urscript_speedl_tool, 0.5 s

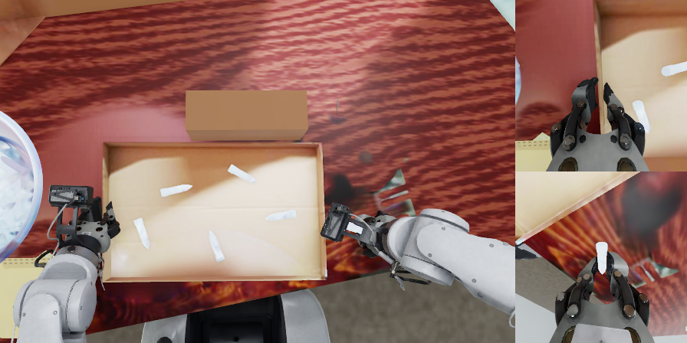R 265 831 -29, -16 99 6, 38 1 93, 15. L -278 828 20, 1 77 64, 100 0 -1, 9. Camera 850, 5 99 12, 100 -5 0

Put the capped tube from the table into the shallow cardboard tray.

speedl(in_tool([0.015, 0.000, -0.074, 0.00, 0.00, 0.00]), a=5) # right
rq_move(255) # right
speedl(in_tool([0.000, 0.000, 0.000, 0.00, 0.00, 0.00]), a=5) # left
rq_move(255) # left
